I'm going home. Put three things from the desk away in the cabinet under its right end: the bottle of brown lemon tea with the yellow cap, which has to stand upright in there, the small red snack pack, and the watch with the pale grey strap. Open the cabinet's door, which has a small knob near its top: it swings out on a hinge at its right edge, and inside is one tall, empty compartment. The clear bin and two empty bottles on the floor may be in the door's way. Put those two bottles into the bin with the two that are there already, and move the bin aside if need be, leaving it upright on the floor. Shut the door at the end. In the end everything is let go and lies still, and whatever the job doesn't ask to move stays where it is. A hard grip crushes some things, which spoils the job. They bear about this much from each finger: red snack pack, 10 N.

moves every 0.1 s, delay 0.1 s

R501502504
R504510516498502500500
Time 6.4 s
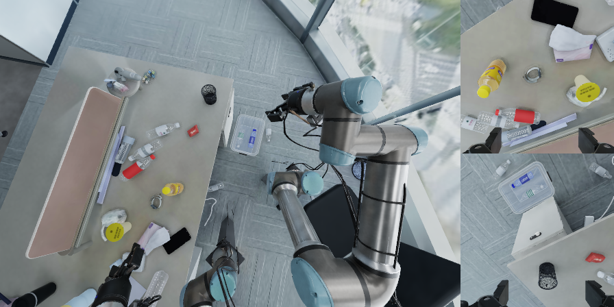C581 R544644324467588534430502428088 L414643193465588532431500427087

R509522534496505500500
R517538556494508500500
R526556576491512500500
R535576592489515500500
R530564575491512500500
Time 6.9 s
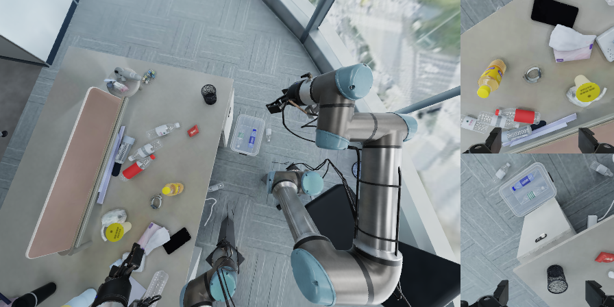C581 R547652336469589532426498433088 L414643193465588532431500427087

R538581580490514500500
R546599582488516501500
R539583565490513501500
R548604568488516501500
R556623565487518501500
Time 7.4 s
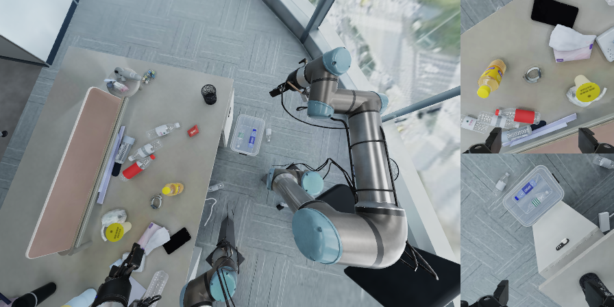C581 R559677360473593526417491445088 L414643193465588532431500427087

R546602550489515501500
R554622545487517501500
R540591530491513501500
R548612525489515501500
R554629517487518501500
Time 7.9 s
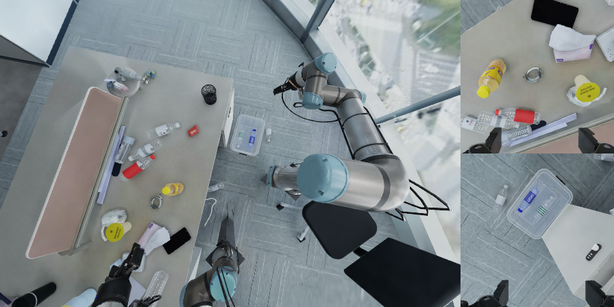C581 R574709375475595519409484461088 L414643193465588532431500427087

R544607511489515501500
R548621501488517501500
R547628490487517501500
R536602489490514501500
R536607480489515501500
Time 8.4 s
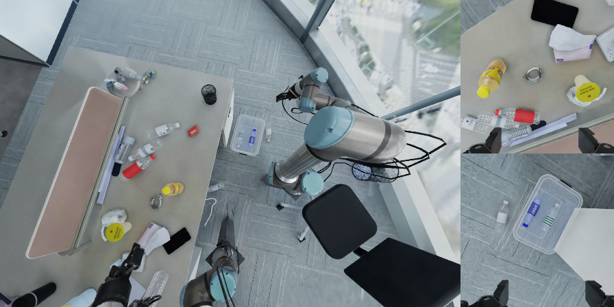C581 R588745378477597511404479479088 L414643193465588532431500427087

R532605473489515501500
R530605466489515502500
R526597463489514502500
R520582465491512501500
R514560472493509501500
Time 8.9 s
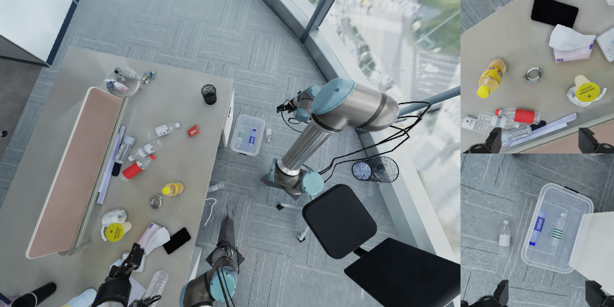C581 R597776370476597504403476496088 L414643193465588532431500427087

R508539481496506501500
R505522489498503500500
R502512494
R501506497
R501503498
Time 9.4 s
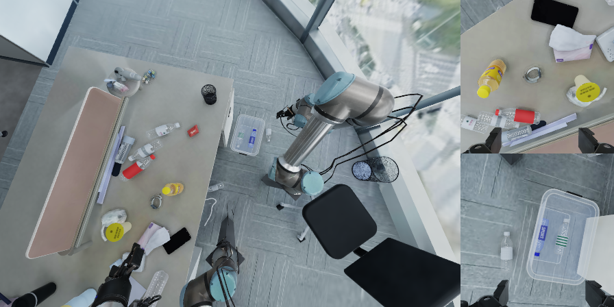C581 R600788365476597501403476503088 L414643193465588532431500427087

hold
hold
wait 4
R501502504
R505511511
R511525523
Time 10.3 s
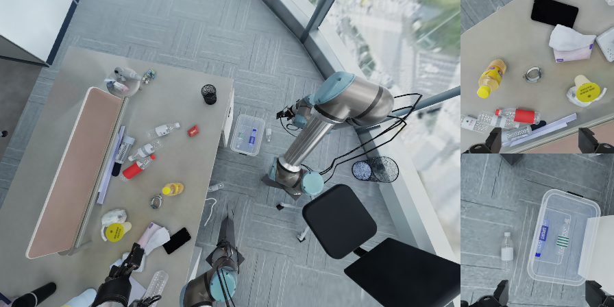C581 R600789364476597501403476503088 L414643193465588532431500427087

R518543536
R525563548
R530584557
R533605561
R526587548
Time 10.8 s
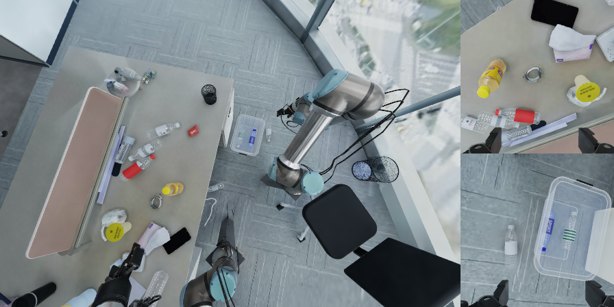C581 R606803375476597501403476503088 L414643193465588532431500427087

R526602545
R524617541
R519596531
R517614527
R515628519
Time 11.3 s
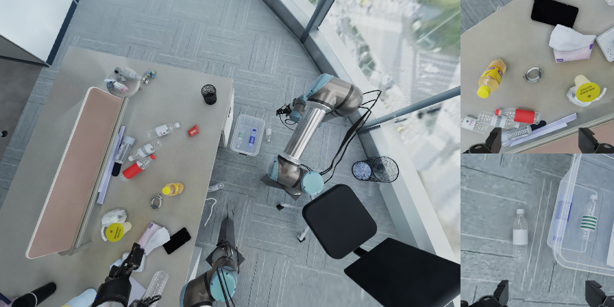C581 R614834389476597501403476503088 L414643193465588532431500427087

R511604513
R508618505
R504626496
R502601494
R498609487
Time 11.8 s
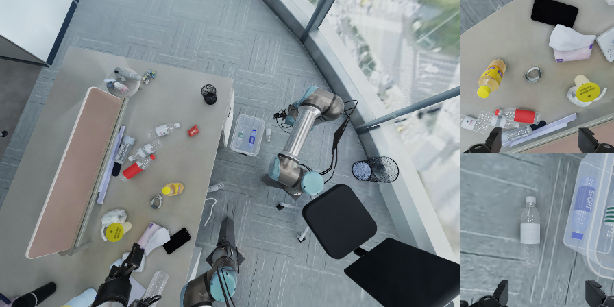C581 R617869393476597501403476503088 L414643193465588532431500427087

R495609479
R492610473
R490604470
R489588470
R491566476
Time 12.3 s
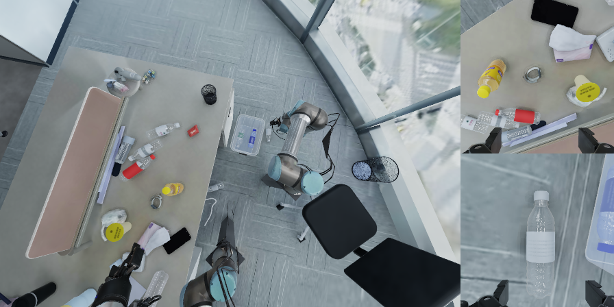C581 R616901387476597501403476503088 L414643193465588532431500427087

R493542483
R496524490
R498512495
R499506498
R500503500
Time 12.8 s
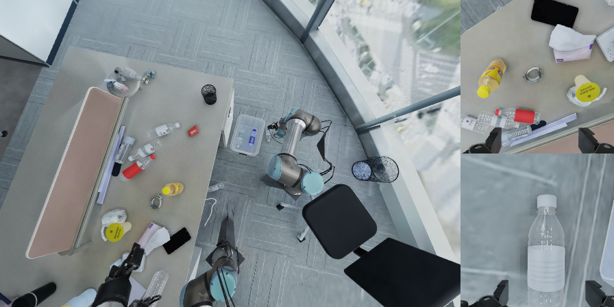C581 R614914382476597501403476503088 L414643193465588532431500427087

hold
hold
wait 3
R498508499
R492526497
R486544494
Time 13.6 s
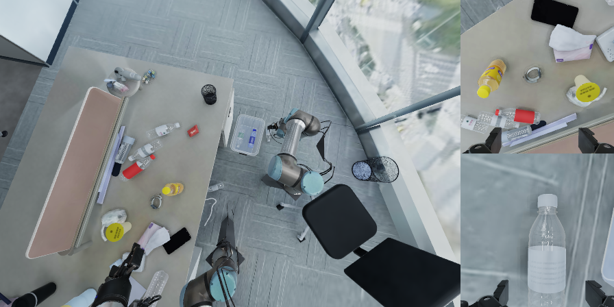C581 R614915382476597501403476503088 L414643193465588532431500427087

R484549493
R486539494
R490526495
R494514497
R496507498
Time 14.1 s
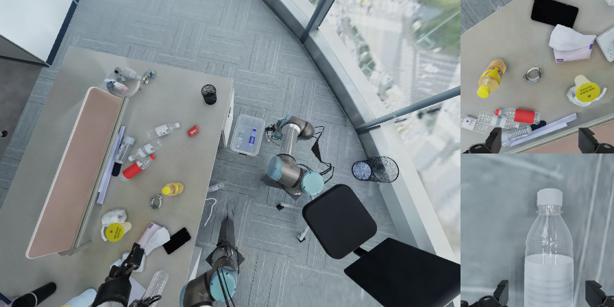C581 R611927380476597501403476503088 L414643193465588532431500427087

R497503499
R498502500
hold
hold
hold
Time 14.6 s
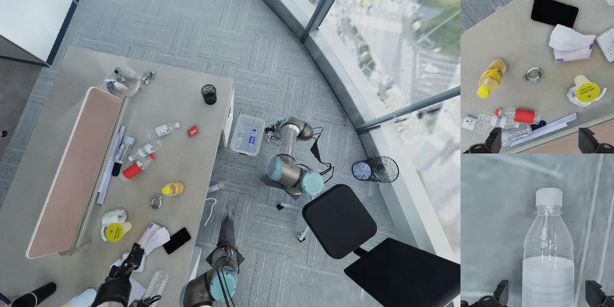C581 R610928380476597501403476503088 L414643193465588532431500427087

hold
hold
R500499500500500500460
R500499500500500500460
R500499500500500500460
hold
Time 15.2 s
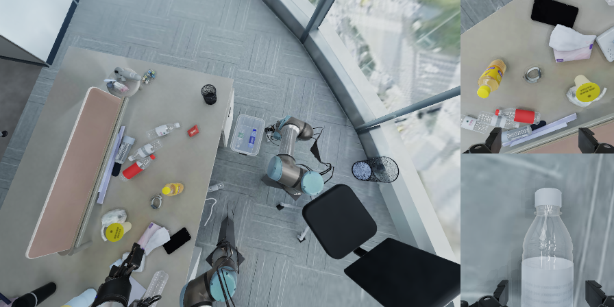C581 R610928380476597501403476503081 L414643193465588532431500427087

R501499501500500500460
R501499502500500500460
R501499501500500500460
R501500501500500500460
R501500500500500500460
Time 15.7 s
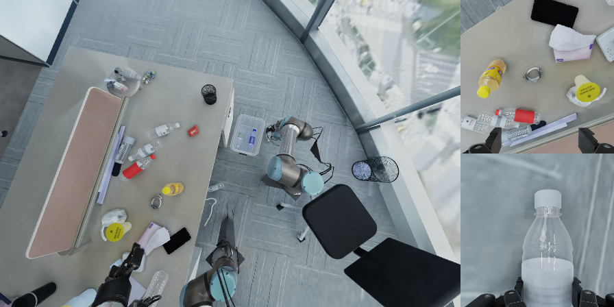C581 R610928380476597501403476503054 L414643193465588532431500427087

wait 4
R500488500
R500476500
R499455498500501500490
R500437496500501499490
R499426484499504497490
R498419473499506494490
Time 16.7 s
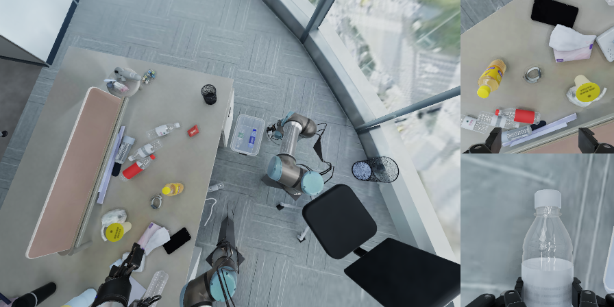C581 R610919380476597501403476503053 L414643193465588532431500427087

R494417464499508491490
R494436469499507493490
R489436466499507492490
R482435467499508491490
R476429466499508490490
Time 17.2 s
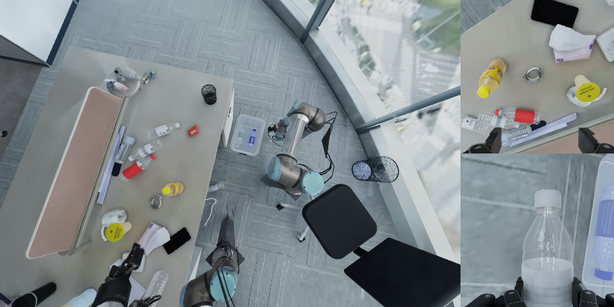C581 R608897371483599501402483510053 L414643193465588532431500427087

R466424470499509490490
R459422473499509491490
R466440481499506493490
R459442486499506494490
R454442490499505494490
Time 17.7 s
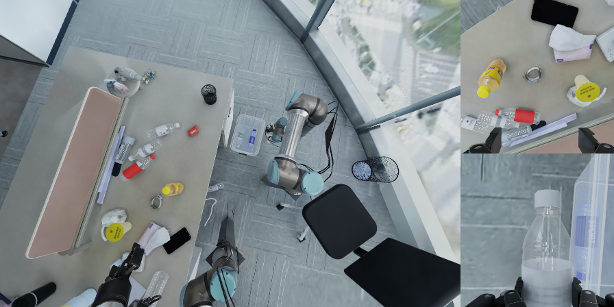C581 R599876363492600501402492519053 L414643193465588532431500427087

R446441495499505495490
R439439499499504495490
R440444502499504496490
R442450504499503496490
R451460504500502497490
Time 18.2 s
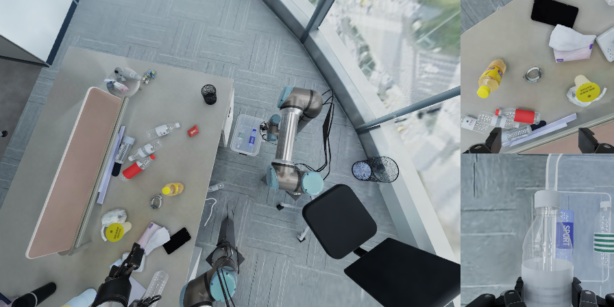C581 R583859362497600500403498524053 L414643193465588532431500427087

R459468504
R472478503
R482486502
R490492501
R495496500
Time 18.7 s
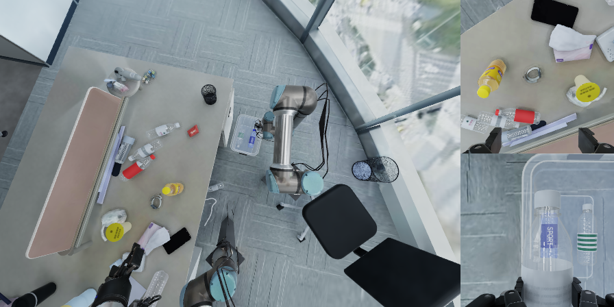C581 R573850363500600500403500525053 L414643193465588532431500427087

R497498499
hold
hold
hold
hold
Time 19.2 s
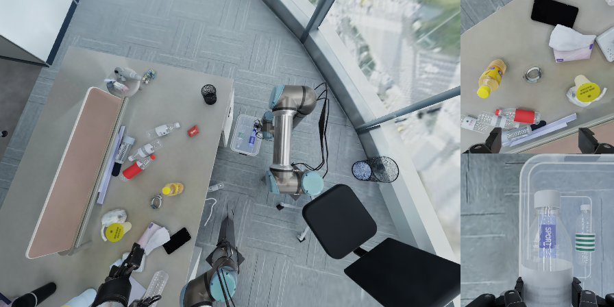C581 R571849363500600500403500525053 L414643193465588532431500427087

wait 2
R499506502
R495519506
R488539511
R479563514
R471586515
R464606513
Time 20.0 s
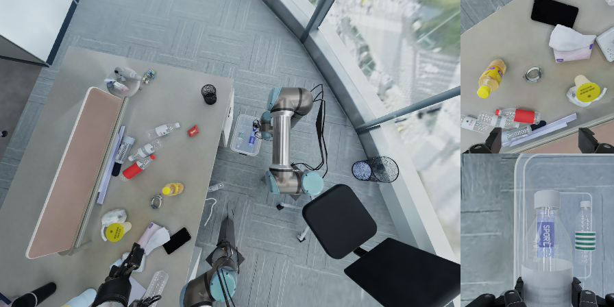C581 R569857366500600500403500525053 L414643193465588532431500427087

R459619507
R467595503
R465599496
R465599488
R464602482
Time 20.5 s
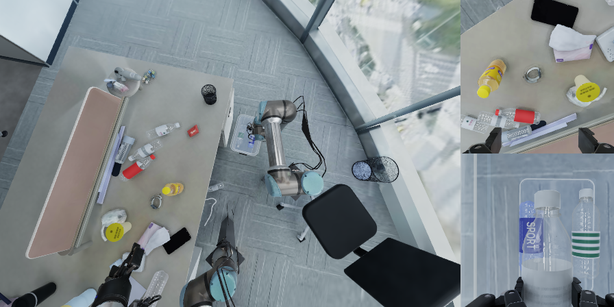C581 R559887369500600500403500525053 L414643193465588532431500427087

R466598476
R471585475
R478565477
R486543483
R492525489
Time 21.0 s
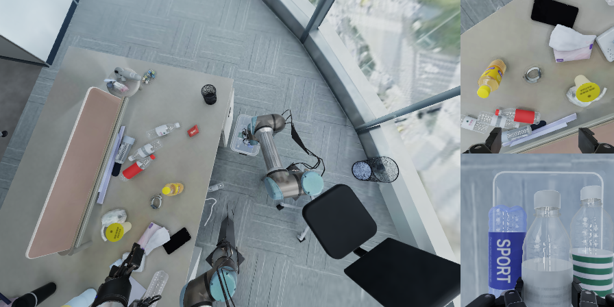C581 R549914363500600500403500525053 L414643193465588532431500427087

R496513493
R498507496
R499504497
R500502498
R500501498
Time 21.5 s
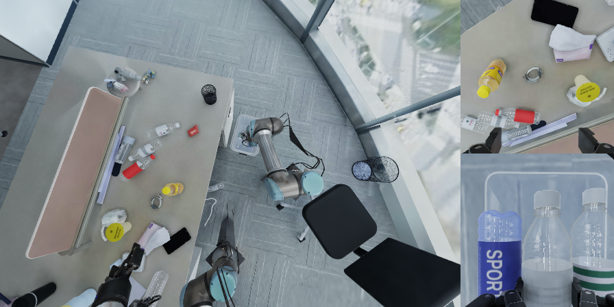C581 R548919362500600500403500525053 L414643193465588532431500427087

hold
hold
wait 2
R500500500500500500515
R500500501500500500515
R500500501500500500515
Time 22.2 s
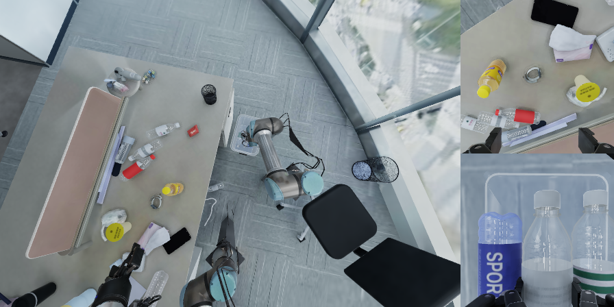C581 R548919361500600500403500525053 L414643193465588532431500427087

R500500501500500500515
R500500501500500500513
hold
hold
hold
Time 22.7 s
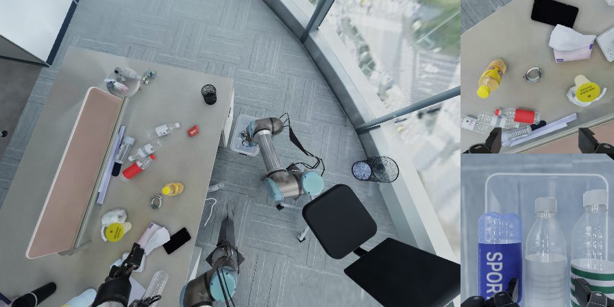C581 R548919361500600500403500525068 L414643193465588532431500427087

hold
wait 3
R500487500
R500474500
R498451499500499500500
R497431499
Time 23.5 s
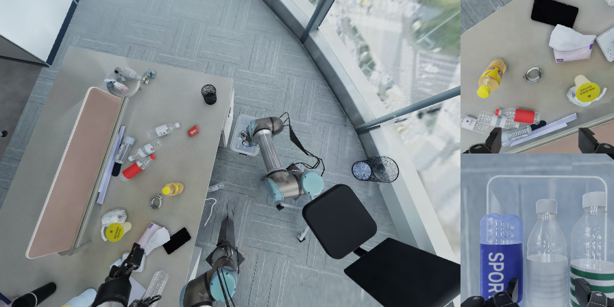C581 R548917361500600500403500525069 L414643193465588532431500427087

R489420489500493500520
R482414480500489500520
R484433481500489500520
R475438471500484500519
R468443462500479500506
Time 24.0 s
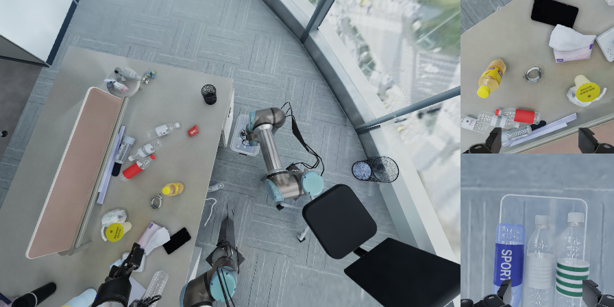C581 R545895357500600499402500518085 L414643193465588532431500427087

R459443452501474500500
R453442445501470500500
R462455456501476500500
R461455453500475500500
R459455451500474500500
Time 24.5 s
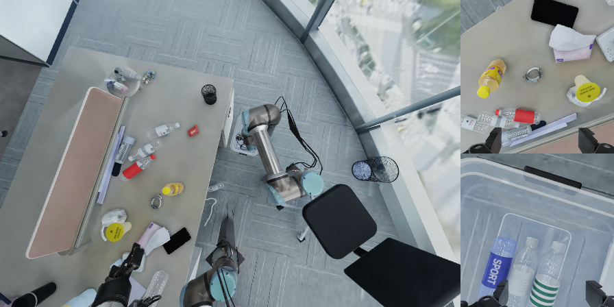C581 R533879344500600500400500493088 L414643193465588532431500427087

R455451446500471500500
R450447441500468500500
R461458454500475500500
R460457452500474500500
R459455451500473500500
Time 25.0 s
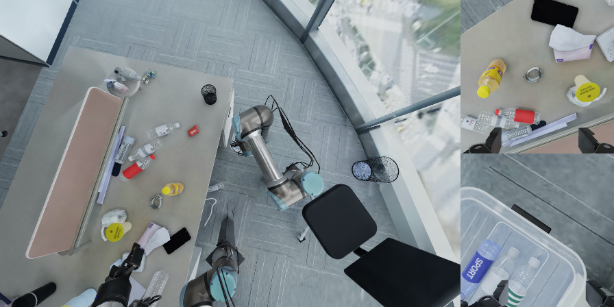C581 R520865329500600499406500465088 L414643193465588532431500427087

R455451446500471500500
R451448442500469500500
R462459454500476500500
R465462458500477500500
R468465461500479500500
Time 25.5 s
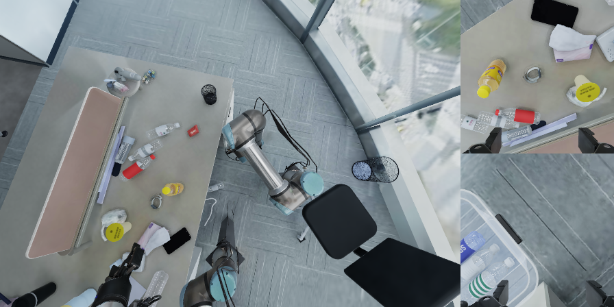C581 R507852314500600499420500440088 L414643193465588532431500427087

R472469465500481500500
R475472469500483501500
R482480478501488501500
R488487486500493501500
R493492492500496500500
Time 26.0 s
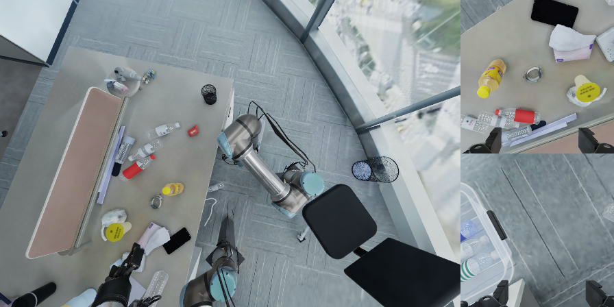C581 R500843304500600500432500427088 L414643193465588532431500427087

R496496496
R498497498
R499498499
hold
hold
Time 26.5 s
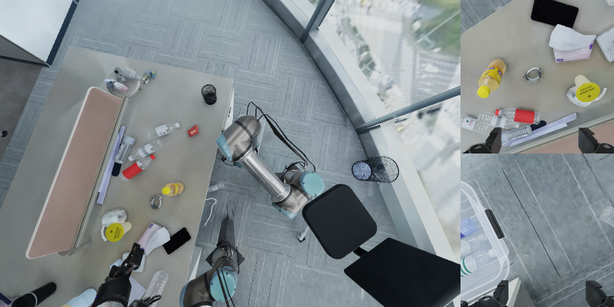C581 R498842303500600500434500425088 L414643193465588532431500427087

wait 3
R497504499500499500500
R487515494500495500500
R473530485500489500500
R458550473500482500500
R443569458500475500500
R432586442500468500500
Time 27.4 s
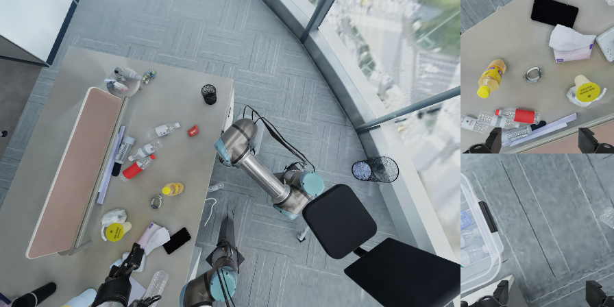C581 R492848300500600500440500420088 L414643193465588532431500427087

R445571450500474500500
R443581436500470500500
R445589421500467500500
R457573434500473500500
R458582418500469500500
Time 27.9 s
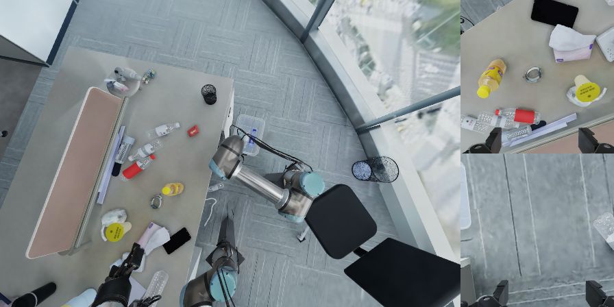C581 R474871283500600500467500405088 L414643193465588532431500427087

R463588405500466500500
R473571422500472500500
R478576410500469500500
R486577405500469500500
R493578399500468500500
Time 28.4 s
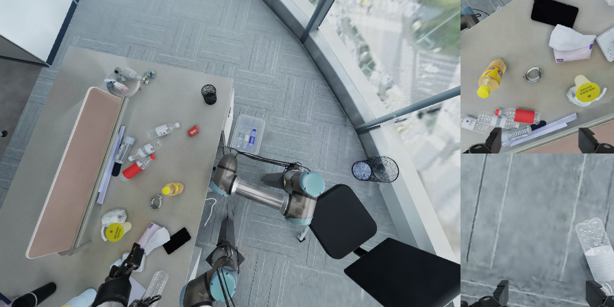C581 R463894258500600500499500400088 L414643193465588532431500427087

R498561420500475499500
R504555426500477499500
R507546437500480499500
R508537450500484500500
R507526465500489500500
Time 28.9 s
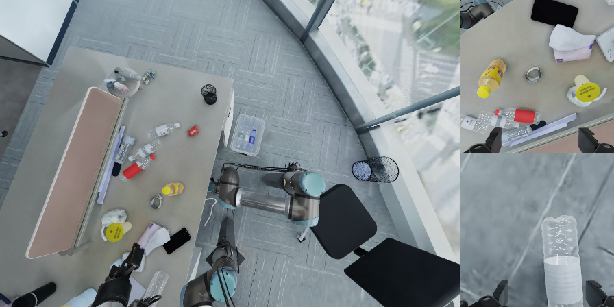C581 R461913234500600500526500403088 L414643193465588532431500427087

R505516479500493500500
R504509489500496500500
R503505494
R503503497
R502503499
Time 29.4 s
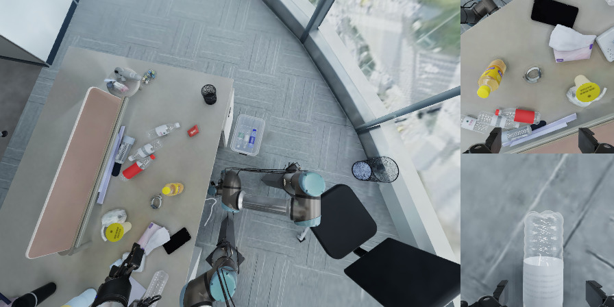C581 R462917227500600500533500406088 L414643193465588532431500427087

R502502499
R501502500
hold
hold
hold
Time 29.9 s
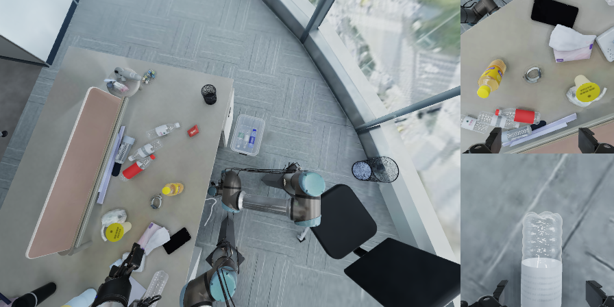C581 R462918227500600500534500406088 L414643193465588532431500427087

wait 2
R497506500
R492520500
R487533500
R487536500500499500500
R490529500
R494519500
R497510500
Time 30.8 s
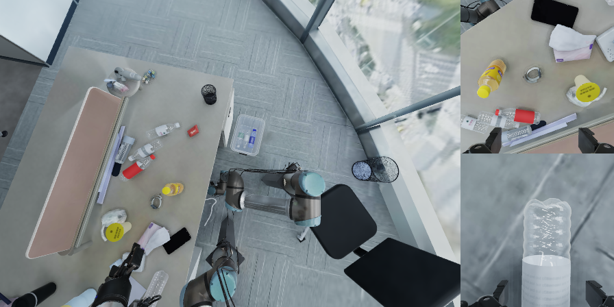C581 R459926227500600500534500406088 L414643193465588532431500427087

R499505500
R500502499
hold
hold
hold
